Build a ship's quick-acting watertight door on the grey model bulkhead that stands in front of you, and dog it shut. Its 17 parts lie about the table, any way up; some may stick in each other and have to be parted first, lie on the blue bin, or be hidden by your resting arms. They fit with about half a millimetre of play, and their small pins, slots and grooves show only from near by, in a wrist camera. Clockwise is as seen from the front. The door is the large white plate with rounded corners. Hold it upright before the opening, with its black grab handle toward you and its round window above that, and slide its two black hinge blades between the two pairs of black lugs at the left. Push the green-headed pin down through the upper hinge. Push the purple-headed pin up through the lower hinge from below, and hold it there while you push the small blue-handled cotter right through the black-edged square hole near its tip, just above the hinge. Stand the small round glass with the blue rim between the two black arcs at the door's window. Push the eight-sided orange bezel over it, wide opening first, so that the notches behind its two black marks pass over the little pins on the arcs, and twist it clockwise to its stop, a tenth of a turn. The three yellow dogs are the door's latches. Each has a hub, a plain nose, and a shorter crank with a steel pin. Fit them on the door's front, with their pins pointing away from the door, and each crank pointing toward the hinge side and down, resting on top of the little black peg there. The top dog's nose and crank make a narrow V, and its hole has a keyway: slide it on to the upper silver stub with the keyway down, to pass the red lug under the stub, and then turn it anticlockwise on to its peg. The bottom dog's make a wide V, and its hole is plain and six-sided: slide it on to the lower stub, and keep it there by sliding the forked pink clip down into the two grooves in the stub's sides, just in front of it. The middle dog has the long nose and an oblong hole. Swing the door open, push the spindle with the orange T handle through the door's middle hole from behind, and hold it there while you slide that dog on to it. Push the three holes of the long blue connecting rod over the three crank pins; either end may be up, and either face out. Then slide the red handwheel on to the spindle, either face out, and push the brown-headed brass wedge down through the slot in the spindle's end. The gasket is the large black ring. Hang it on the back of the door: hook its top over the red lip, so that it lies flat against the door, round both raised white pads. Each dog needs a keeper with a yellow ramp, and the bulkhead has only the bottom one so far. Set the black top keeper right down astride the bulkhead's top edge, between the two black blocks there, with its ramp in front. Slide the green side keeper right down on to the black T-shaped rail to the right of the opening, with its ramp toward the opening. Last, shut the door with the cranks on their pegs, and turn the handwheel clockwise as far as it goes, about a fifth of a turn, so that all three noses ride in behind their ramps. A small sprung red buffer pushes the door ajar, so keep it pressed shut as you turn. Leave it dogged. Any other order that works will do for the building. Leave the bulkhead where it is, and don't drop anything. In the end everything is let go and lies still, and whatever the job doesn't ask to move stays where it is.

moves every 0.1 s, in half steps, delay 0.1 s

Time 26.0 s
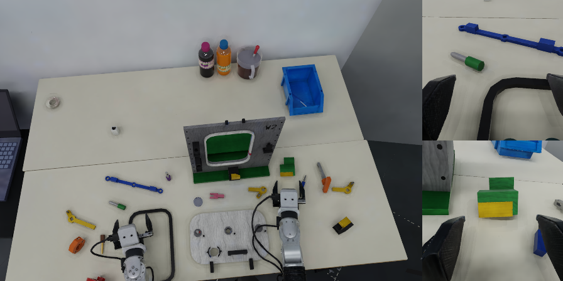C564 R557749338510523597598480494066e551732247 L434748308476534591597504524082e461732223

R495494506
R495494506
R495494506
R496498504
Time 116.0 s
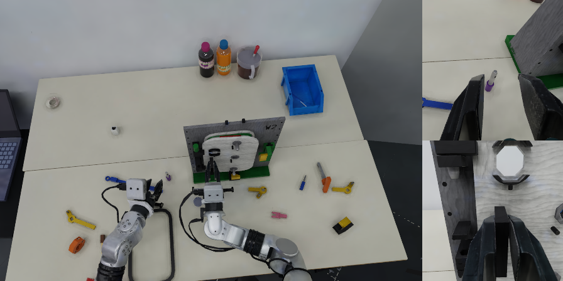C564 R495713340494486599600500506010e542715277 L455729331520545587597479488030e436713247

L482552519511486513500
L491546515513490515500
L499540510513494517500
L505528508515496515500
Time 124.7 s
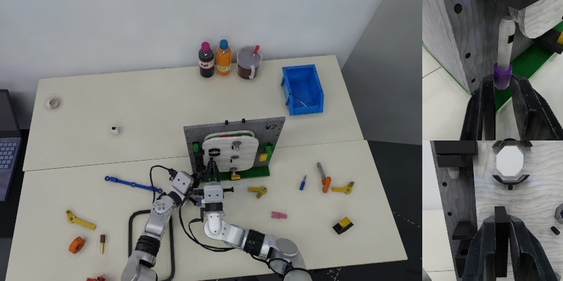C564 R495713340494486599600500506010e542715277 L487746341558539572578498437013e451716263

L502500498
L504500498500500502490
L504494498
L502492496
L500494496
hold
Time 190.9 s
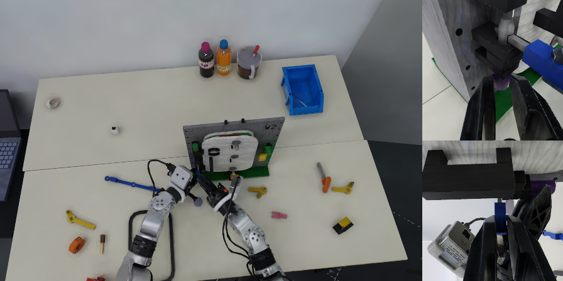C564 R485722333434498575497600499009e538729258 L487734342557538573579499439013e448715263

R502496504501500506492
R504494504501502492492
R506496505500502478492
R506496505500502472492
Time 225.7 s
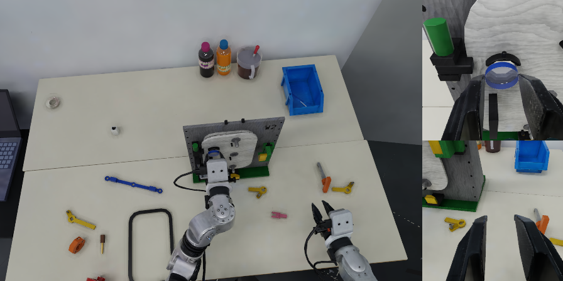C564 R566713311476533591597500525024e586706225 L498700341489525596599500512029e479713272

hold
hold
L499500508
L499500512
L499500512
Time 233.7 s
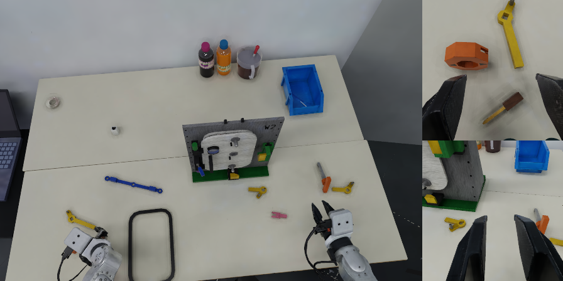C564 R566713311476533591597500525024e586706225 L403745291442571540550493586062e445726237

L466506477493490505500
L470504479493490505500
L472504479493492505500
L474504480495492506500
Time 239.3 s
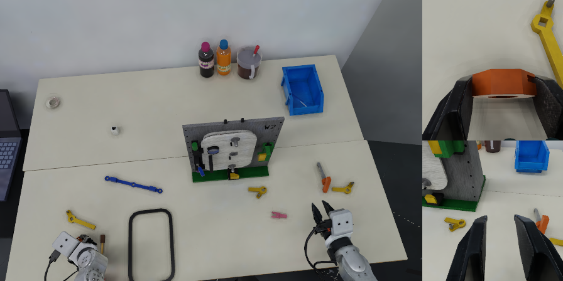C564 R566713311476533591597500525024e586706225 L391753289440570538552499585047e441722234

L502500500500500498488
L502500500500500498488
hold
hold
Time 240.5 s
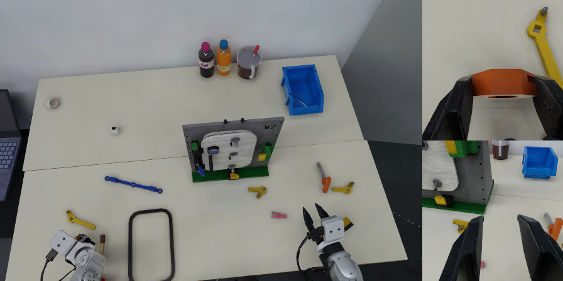C564 R558716309470522593595498531030e580713222 L393747289441571539555499584047e440722234

R428504496524482496500 L541478510506522499490
R420504493526480498500 L561480515508530497490
R432504494522484500500 L555482515508526497490
R430508492522482498500 L561482517508530497490
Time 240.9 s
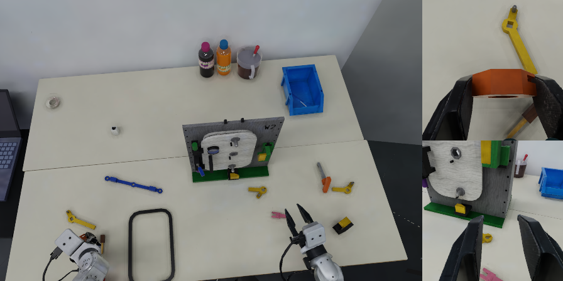C564 R548717308462511592592493539030e576718221 L400743291447570548565496576047e440722232

R422508493526480498500e477522506 L567482516508534497490
R434506492520484500500e481518506 L557486513508528497490
R429506490522482500500 L561486513508528495490
R421508489524482502500 L567486514508532495490e494492475
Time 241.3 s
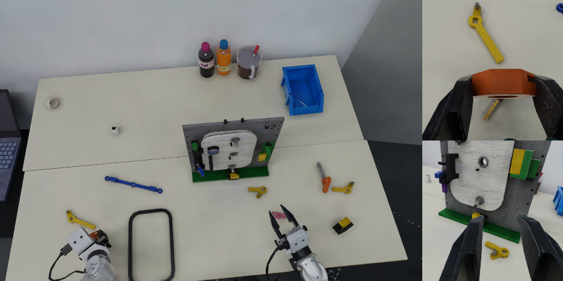C564 R537718308453498588588485546030e571722222 L410740293458568560577492563047e440722229

R428506492522482502500 L559488513507528495490e490488475
R423508487522480500500 L563486516508530495490
R417508487526478500500 L572482520511534493490
R427506488522482500500 L559484513508528495490
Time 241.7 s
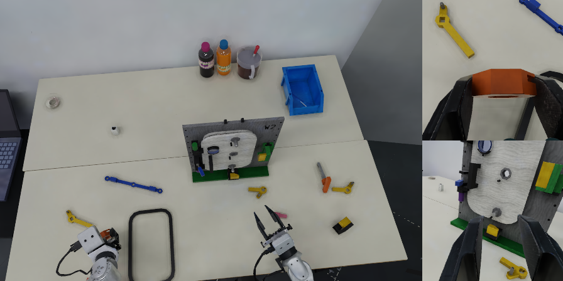C564 R526719308446488583584479551030e567726224 L419738295470567568586489550047e439721226

R425508485522480500500 L561486511507530495490
R417506485524478500500 L567486512507532495490
R427504488520482502500 L557488509505528494490e491488489
R429506484520482502500 L561488509507530495490e489486491
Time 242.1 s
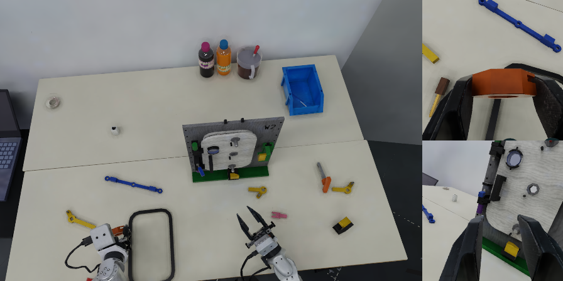C564 R513721307437476574577469556030e561730230 L431734298486564576594485530047e438720226

R429504484522482502500 L571482514508534495490
R441502487516484503500 L559486513508526495490
R465500487508490503500 L559484511507528495490
R481496488502494504500 L569484512507532493490
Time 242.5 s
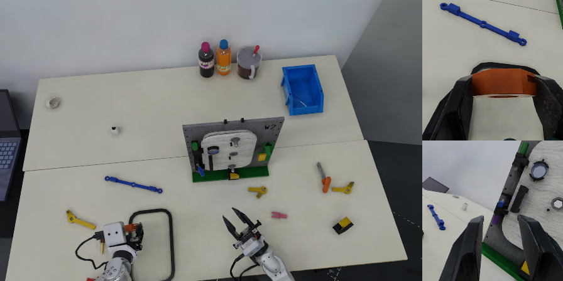C564 R506723306432471568573463557030e558731234 L440732300499561579597483515047e437719226

R485490491502496504500 L555486509507526495490
R485490493502496504500 L557488509507528495490e491492507
R487490493502496504500 L567484512507534495490e491490513
R487490493502496504500 L551486513506526497490
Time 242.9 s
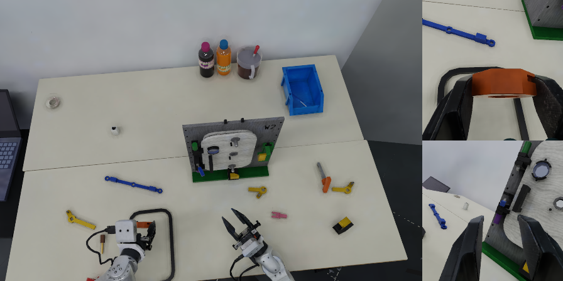C564 R506723306432471567573463557031e557731234 L451729301516558580598480495047e436718228

R489492493 L553486513507526495490
R492492495 L561484513508530495490
R496494498 L549486512506524497490
R498496498 L551488511506526497490
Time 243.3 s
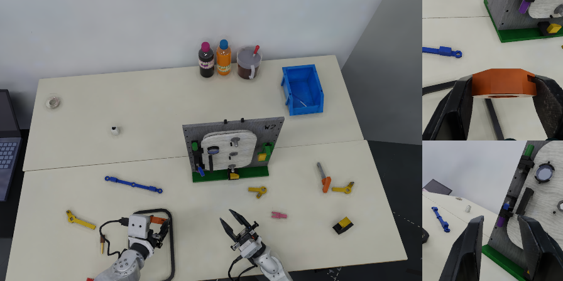C564 R504722305431470566572464558031e557732234 L462726304532553579595478476047e435717232

L563486512506530497490
L549488510506524497490
L553490509504526496490e498492526
L561486511507530495490e501492534
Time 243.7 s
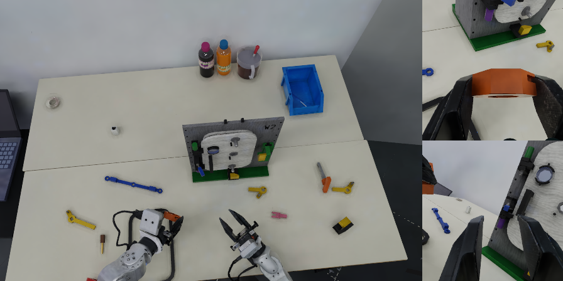C564 R504722305431469566572463558031e557732234 L473723305547550573588478458047e436717238

L549486514507524495490
L551488515507524495490
L561484515507530495490
L549484516507524495490
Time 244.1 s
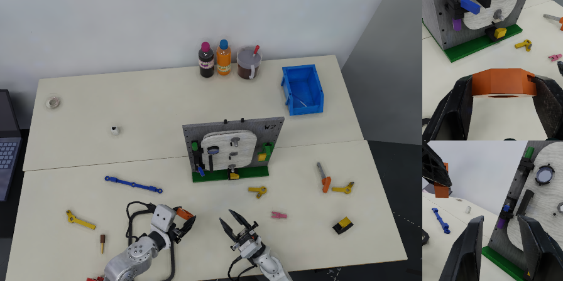C564 R504722305431469566572463558031e557732234 L482720306560546566579479443047e436716243

L543490514505522494490
L543490514505520494490
L549482516507522495490
L533488513504516496490
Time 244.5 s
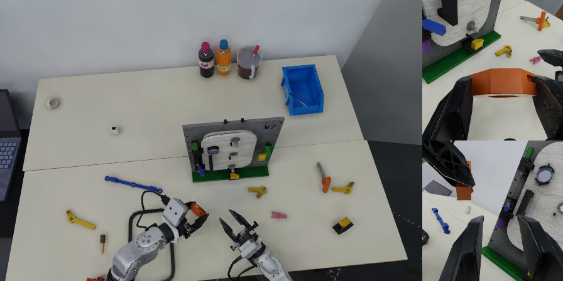C564 R504722305431469566572463558031e557732234 L492718308571542556568480429047e438714250

L527490512504512496490
L523490512504510496490
L523488512504510496490
L519490510504508496490
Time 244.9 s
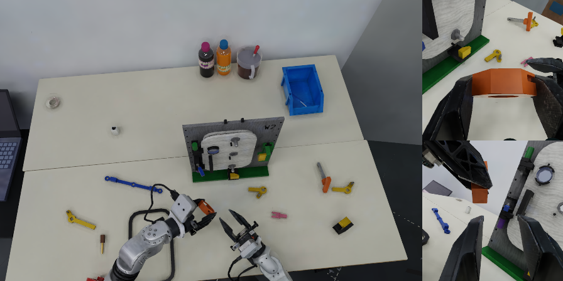C564 R504722305431469566572463558031e557732234 L497717309576541550561480424047e439713253

L517488510504508496490
L517488512504506496490
L517486512504506496490
L517488512505506494490
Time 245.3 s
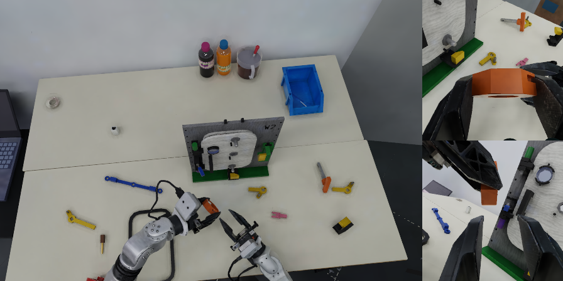C564 R504722305431469566572463558031e557732234 L500716309579540547557481420047e440713256

L509488511504504496490
L505490510
L501490508
L499490508
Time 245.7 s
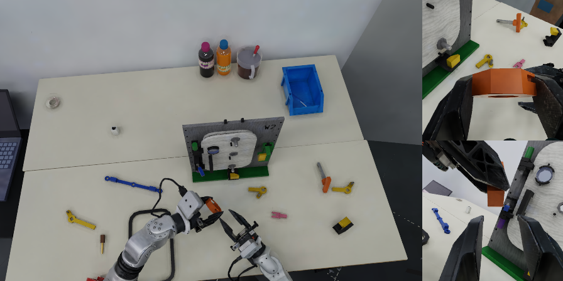C564 R504722305431469566572463558031e557732234 L501716309580540545555481419047e440713257

L501490508
L501490508
L499492508
L500494504
L500496502
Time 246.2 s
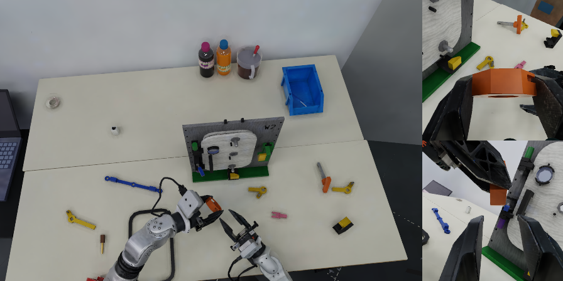C564 R504722305431469566572463558031e557732234 L501716310580539546556481419047e441713257

hold
hold
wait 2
R491496509
R484492517
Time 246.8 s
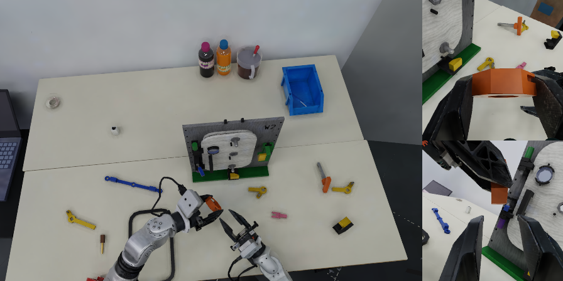C564 R504722305431469566573463558031e557732235 L501715310580538546556481419047e441713257

R482492522502500498500
R489498515
R491502513
R489502511
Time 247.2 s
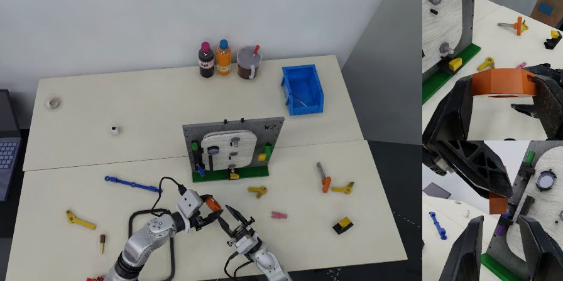C564 R501720308431468565572462558031e555732237 L501715310580538546556481419047e441713257

R487500513
R487500515
R487500515
R491502513
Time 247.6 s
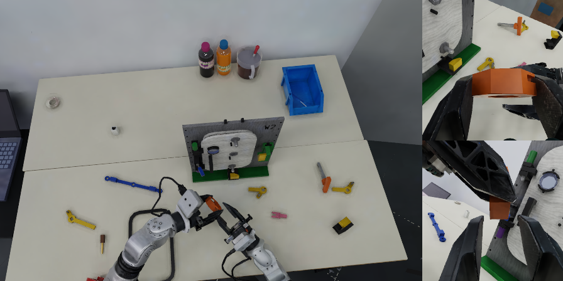C564 R500719309431468565572462558031e554732239 L501715310580538546556481419047e441713257

R495504508
R498504504
R498502504
R498502504
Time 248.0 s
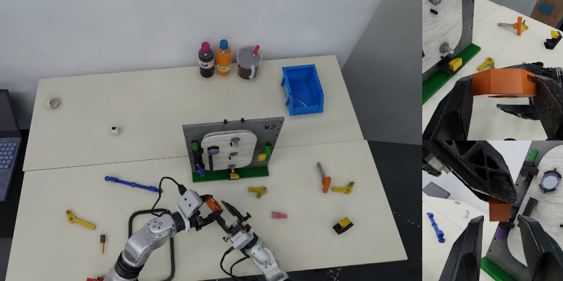C564 R499719310431468565572462558031e553732240 L501715310580538546556481419047e441713257

R498502502
hold
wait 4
R496496504
R492494505
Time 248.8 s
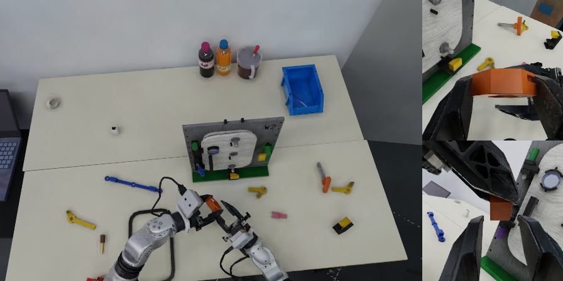C564 R499719311431469566572462558031e553732240 L501715310580538546556481419047e441713257

R490492505
R488492505
R492492503
R496494500
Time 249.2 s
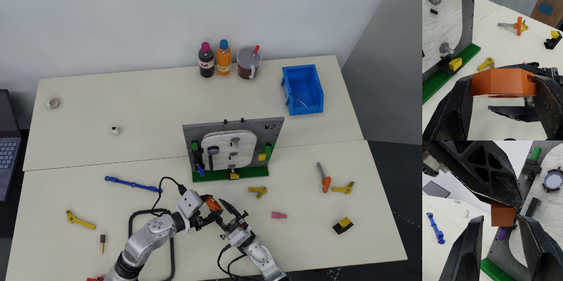C564 R497719312431469566572463558031e552733241 L501715310580538546556481419047e441713257

R500496498
R500494498
R500494498
R500496498
hold
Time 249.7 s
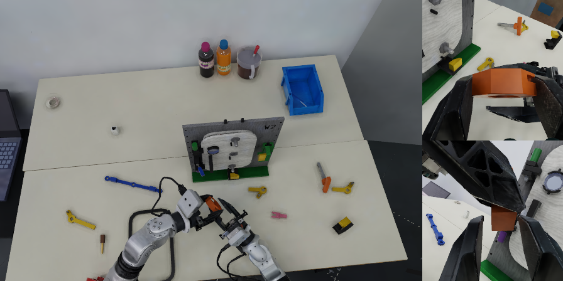C564 R497718312431469566572463558031e552733241 L501715310580538546556481419047e441713257

hold
R500498500498498500476
R500498500498498500476
R500500500498500500489
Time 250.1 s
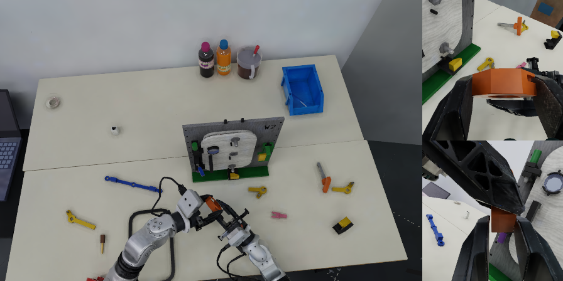C564 R497718312431469566572463558018e552733241 L501715310580538546556481419047e441713257

R500502500500500500492
R500502500500500500492
R500502500500500500492
hold
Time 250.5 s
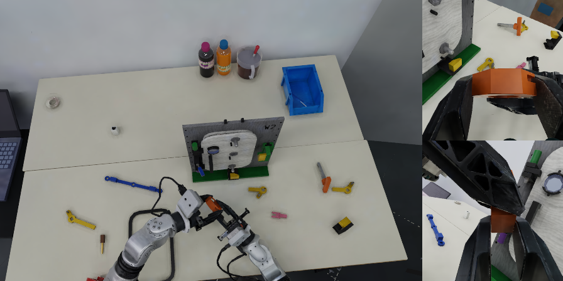C564 R497718312431469565572463558016e552733241 L501715310580538546556481419047e441713257

hold
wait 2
L500500500500500500516
L500500500500500500516
L500500500500500500511
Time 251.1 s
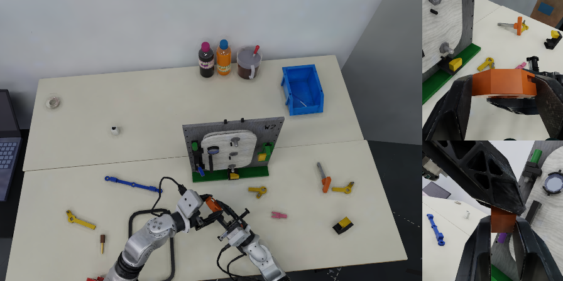C564 R497718312431469566572463558016e552733241 L501715310580538546556481419060e441713257

hold
L491494493
L479490486
L481492488
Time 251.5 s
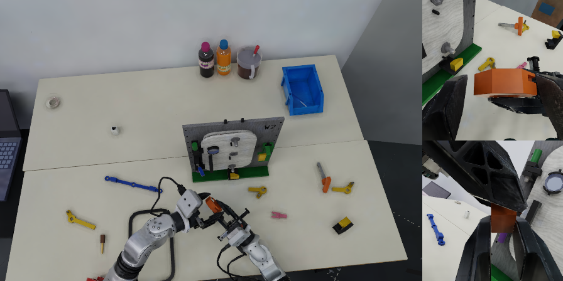C564 R497718312431469566572463558016e552733241 L500715310579538547557482420061e440712256

L485492485
L485492485
L481492484
L489494489
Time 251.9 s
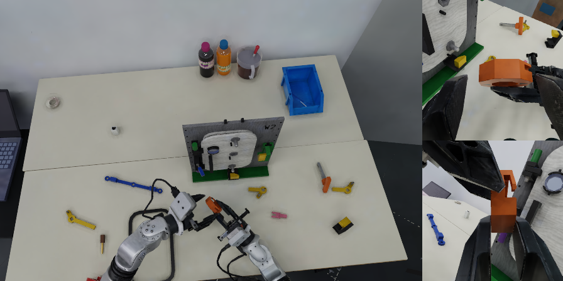C564 R497718312431469566572463558016e552733241 L496713309579538548557482420061e438711254

L491494491
L489496489
L487496487
L487496487
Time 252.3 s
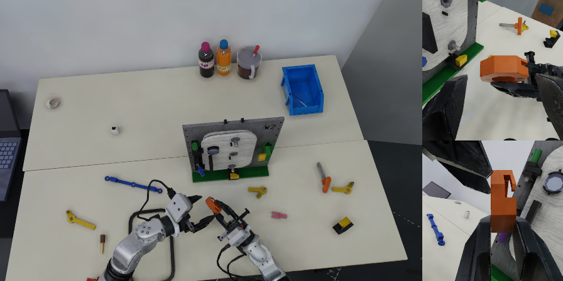C564 R497718312431469566572463558016e552733241 L494712307579538548557482419061e436710253

L489496489
L493498491
L497500494
L498502496
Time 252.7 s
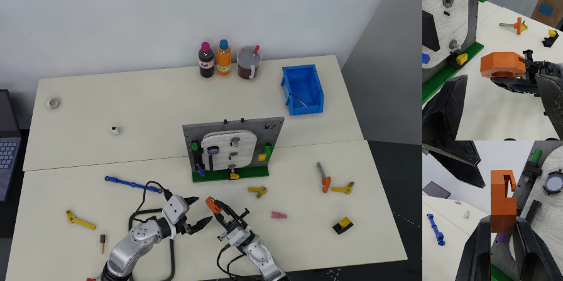C564 R497718312431469566572463558016e552733241 L493711306580538548556483419061e435710251

L498502496
L498502496
L498504496
hold
hold
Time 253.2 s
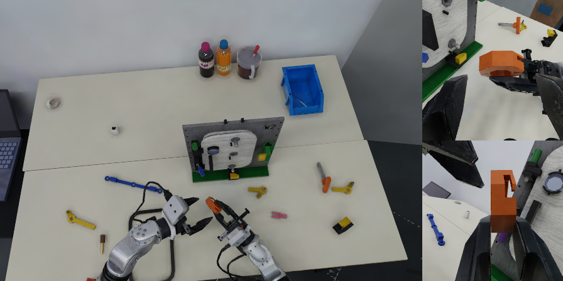C564 R496718312431469566572463558016e552733241 L493711306580538547556482419061e435710251

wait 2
R502510496505500486490
R505520492511500471490
R505516494517500463490
R504508498521500462490
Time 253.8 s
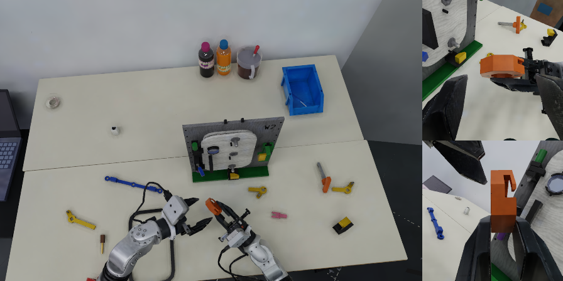C564 R497720311428473564568454557016e554732242 L493711306580538547556482419061e435710251

R504500502523500462490
R504498502525502462490
R504496504525502462490
R506498505523502462490
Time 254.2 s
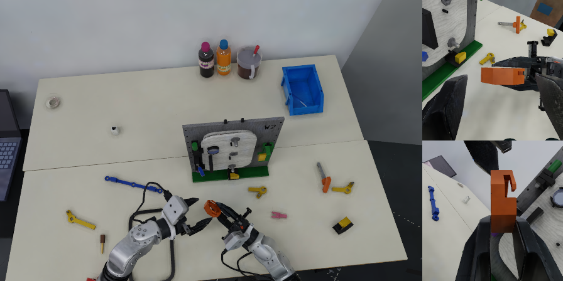C564 R497720311422482560553430548016e558731244 L493711306580538547556482419061e435710251

R505496507523502462490
R506496505523502464490
R507496507525502462490
R507498507525504462490
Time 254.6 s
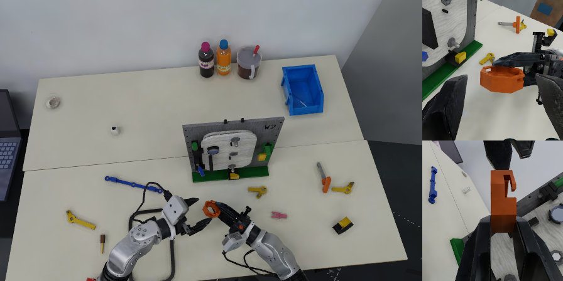C564 R497720311419490558538416538016e561730246 L493711306580538547556482419061e435710251

R507498507525504462490
R509498507523504464490
R509498507523502462490
R507498509523504462490
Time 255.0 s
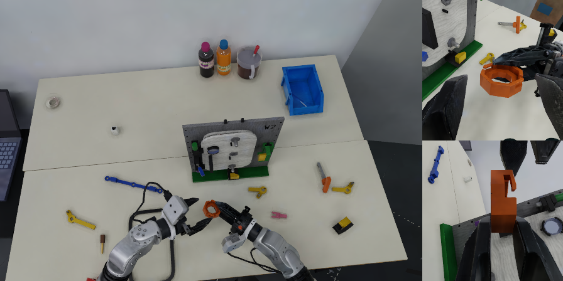C564 R498719311418501558515404523016e564728248 L493711306580538547556482419061e435710251

R507498509525504462490
R509496509525504462490
R509496509523504462490
R509496509523504462490
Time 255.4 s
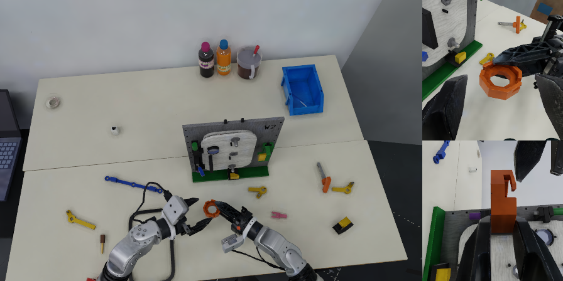C564 R498718312419509558496401510016e566726251 L493711306580538547556482419061e435710251

R511498509525506462490
R511498509525506462490
R511498509516504475490 L498502502495508510500
R509496509507504489490 L496504502492514519500
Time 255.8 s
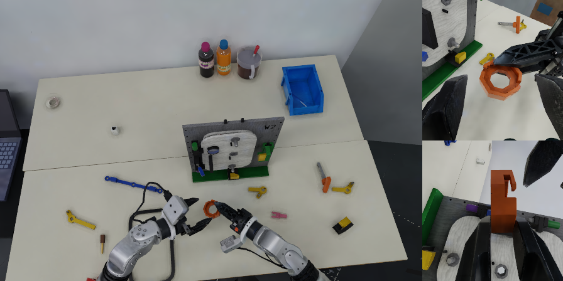C564 R498718312422518560476403497016e567725253 L493711306580539546555482419061e435709252

R509500509 L493508505491518529500
R507498509 L493510505491520531500
R507498509 L491508507491520533500
R507498509 L491512507491518533500
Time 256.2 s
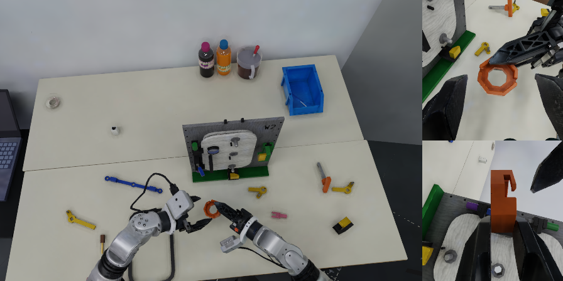C564 R499718312423519561473404496016e568724254 L493710305579552534546487412061e435701258

R507498509 L489510509491518533500
R505498507 L491510509491520533500
R505500507 L489510509494510524500
R504502504 L491510509497502512500
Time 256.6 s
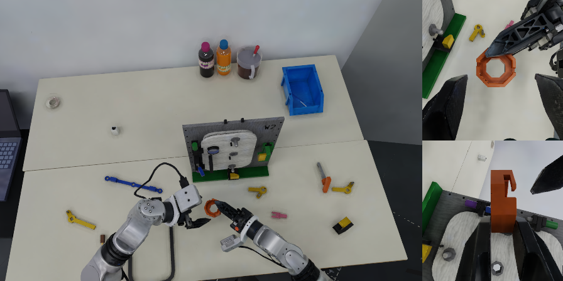C564 R499718312424519562473404495016e568724254 L493711306570569520535491407061e436691264

L493506507
L495500510
L497496510
L497496510
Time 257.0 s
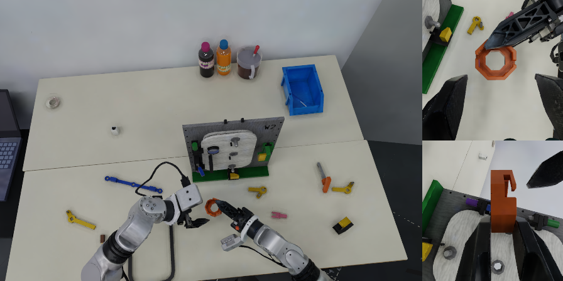C564 R500718313424519562472404495016e568724254 L492712306569570519535490407061e437690265

L497496508
L500496504
hold
hold
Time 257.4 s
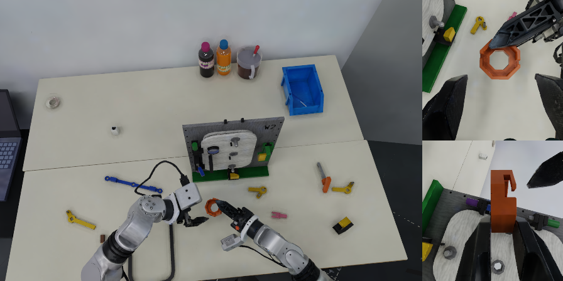C564 R500718313424519562472404495016e568724254 L492712306569570520536491407061e437690265

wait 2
L510510503
L518518504
L520522504500502502500
L510518501
L508516503
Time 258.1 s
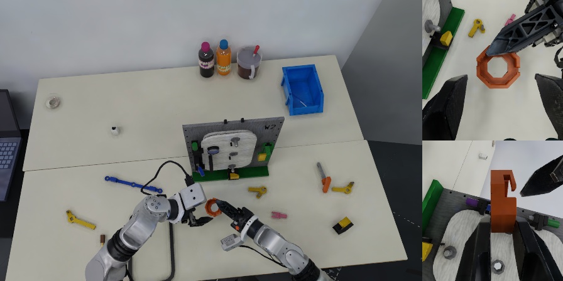C564 R500718313424519562472404495016e568724254 L495713307569569519534491406061e438692266

L508514503
L510516503
L510516503
L512516503
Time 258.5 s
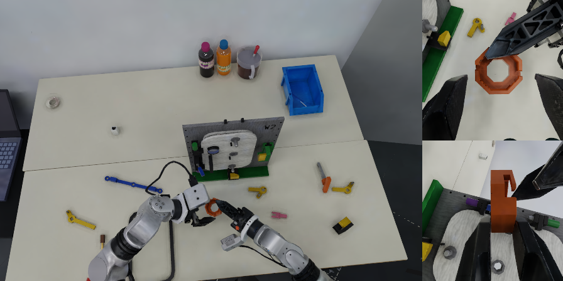C564 R500718313424519562472404495016e568724254 L497715307569570519534492406061e439693267

L508516501
L504512500
L500506500
L500504498
